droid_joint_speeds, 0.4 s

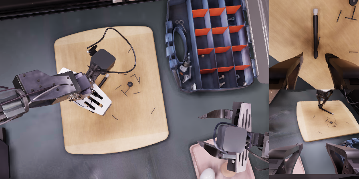R joints 16 -23 57 -65 29 77, 10 -138 146, 26 71 -66, 96 -23 13, 54. L joints 22 11 26 2 51 -29, 141 135 50, 2 -2 -100, -69 -73 0, 41. Camera 14 24 888, 15 -2 -99, -14 -99 0

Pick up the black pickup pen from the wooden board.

[0.00, 0.00, 0.00, 0.00, 0.00, 0.00, 0.00, 0.01, 0.06, 0.02, 0.00, -0.08, 0.00, 0.25]
